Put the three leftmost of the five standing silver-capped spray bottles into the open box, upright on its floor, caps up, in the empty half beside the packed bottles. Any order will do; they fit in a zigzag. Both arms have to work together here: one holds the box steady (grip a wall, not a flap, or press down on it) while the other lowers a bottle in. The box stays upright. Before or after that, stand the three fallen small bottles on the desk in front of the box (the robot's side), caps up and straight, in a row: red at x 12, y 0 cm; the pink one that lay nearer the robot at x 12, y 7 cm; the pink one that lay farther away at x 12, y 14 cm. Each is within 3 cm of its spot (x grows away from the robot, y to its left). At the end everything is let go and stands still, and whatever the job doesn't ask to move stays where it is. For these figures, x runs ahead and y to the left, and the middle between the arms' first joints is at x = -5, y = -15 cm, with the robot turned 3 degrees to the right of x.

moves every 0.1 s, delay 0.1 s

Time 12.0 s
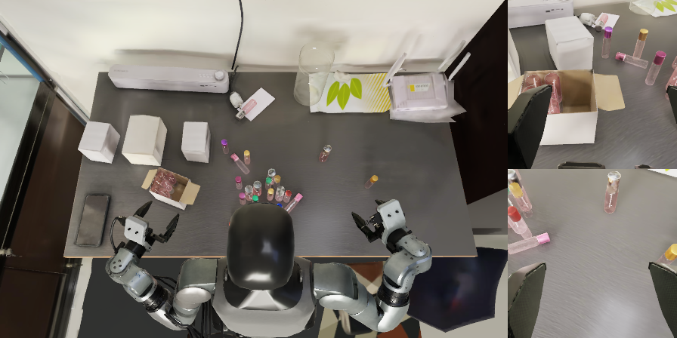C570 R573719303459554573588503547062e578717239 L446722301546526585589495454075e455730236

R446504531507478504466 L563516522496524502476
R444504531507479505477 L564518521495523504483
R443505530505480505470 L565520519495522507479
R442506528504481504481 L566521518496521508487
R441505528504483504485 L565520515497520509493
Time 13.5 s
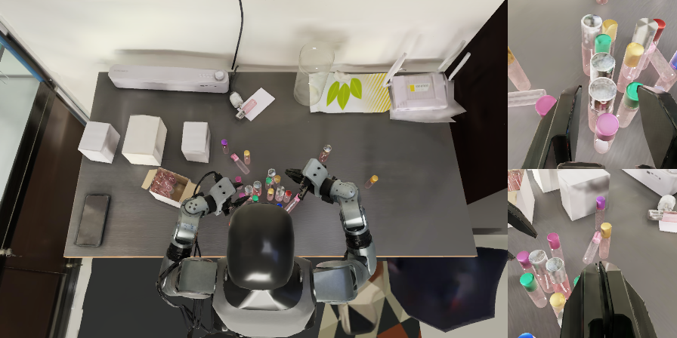C570 R524722328420536548553503585000e571724268 L496738318578544545550499414037e450732257

R498495501 L501498501
R498495501 L501498501
R498495501 L501498501
R498495501 L501498501
R498495501 L501498501
R499496501 L501498501
R499498501 L501498501
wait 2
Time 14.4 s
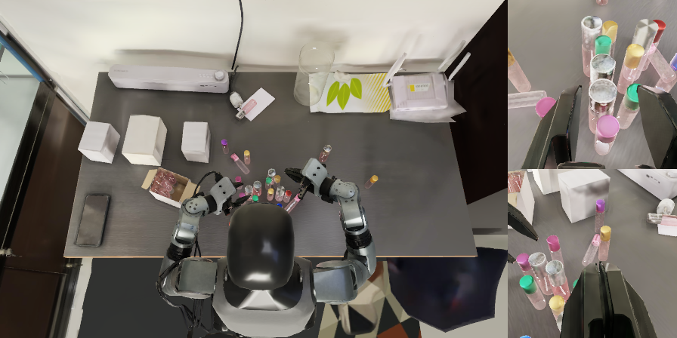C570 R524721328420536548552502585000e571723268 L497738318578544545550499414037e450732258

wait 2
L500500502
L501500504501500501500
L504505506
L507510506
L508514507
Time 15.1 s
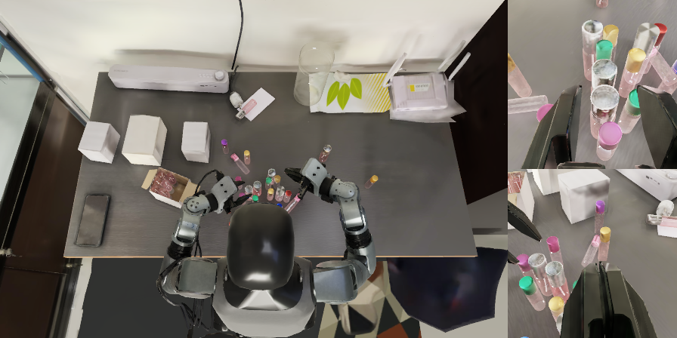C570 R524721328420535548552501585000e571724268 L498738319578544545550500413037e451732259

L510514507
L507510506
L504507503
R498501500498499498500 L501503502500500501478
R496502500495498496500 L501501501500500500478
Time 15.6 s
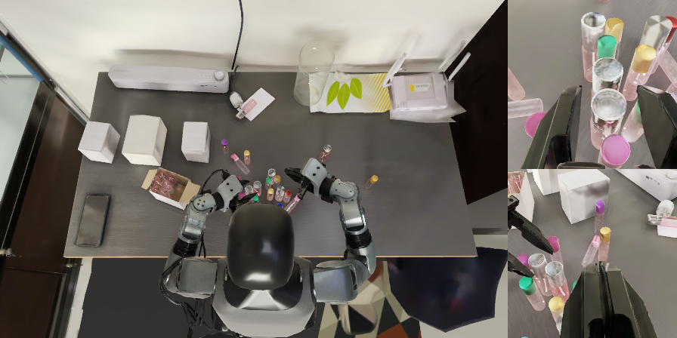C570 R524721328420535548552501586000e570723270 L501743321578544545550500413033e453733259

R485508498486495488500 L500501501500500500487
R477513496477493482500 L499501501500500500493
R471517494474493481500 L499497501500499500493
R473523491474495482500 L499492501500499500493
R477522491479497486500 L499477501
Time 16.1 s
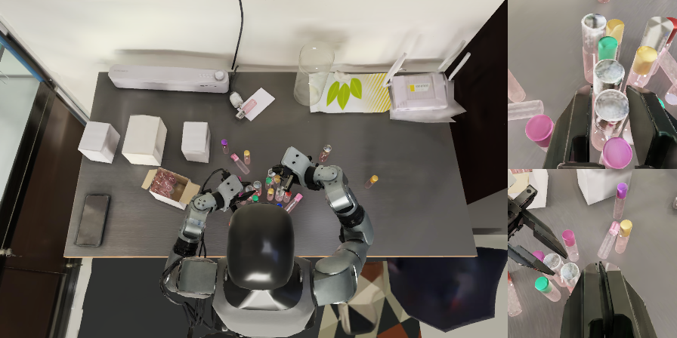C570 R514722328425558532545508589000e567714285 L501742321578544545550500413022e452733261

R480517492484497488500 L499463502
R480513492487498492500 L491453503
R478510491489497494500 L483451503498499499490
R472510490490498494500 L464457506498496497490
R466510490492498494500 L450463508499494495504
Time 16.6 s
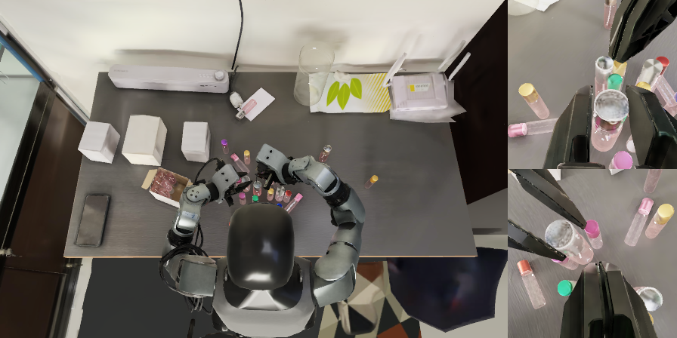C570 R504727326435574518543516589000e559706295 L497725323578543546550502414022e450729270

R454510487494499496500 L438472510500492494500
R447511487497501498500 L435475511501491493500
R439510485503504501500 L435482509502488493500
R438509487508506504500 L436485508503486494500
R435505486514509509500e462522483 L439493505502483498500
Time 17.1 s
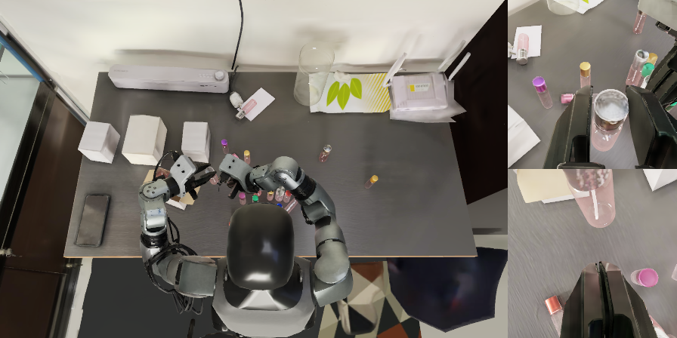C570 R481733319438577516544517588000e542707297 L472716326574538555561497421022e441723268

R434504490519511511500e468519479 L439499503501481502500
R435503486521511513500 L446505501499480505500e489493479
R437500485523510514500 L453507499498481507500e491493481
R459499493518508510500 L469504499499487506500
R475499497513505506500 L482501500500492503500
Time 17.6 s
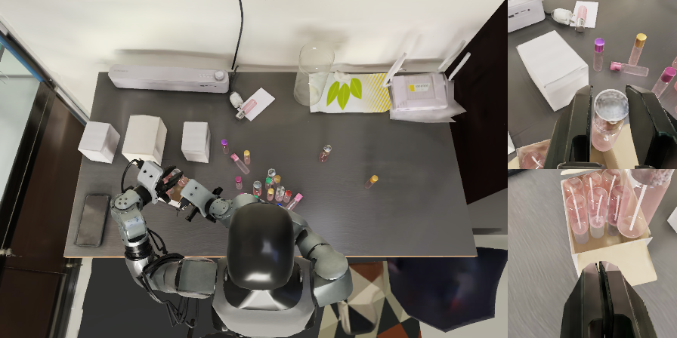C570 R454735312430558542554504584000e527716287 L451718325557543571579498438022e437721259

R490499500506502502500 L490499501500495502500
R494498497 L492499501500496502500
R498498498 L494499500
R498497498 L495499500
R498497497 L495499500
